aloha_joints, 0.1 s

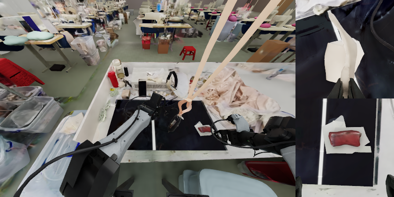R joints -43 91 78 -58 -19 -47, 296 -390 170, 45 2 -89, 12 -99 4, 98. L joints -26 110 83 -27 -6 -8, 457 -15 118, 58 -17 -80, -28 -96 0, 8. Camera 144 22 629, 63 2 -78, 5 -100 1
[-0.458, 1.926, 1.457, -0.466, -0.103, -0.139, 0.08, -0.750, 1.585, 1.365, -1.010, -0.332, -0.822, 0.99]

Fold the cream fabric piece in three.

[-0.491, 2.025, 1.541, -0.569, -0.223, -0.348, 0.00, -0.750, 1.585, 1.365, -1.010, -0.332, -0.822, 1.00]
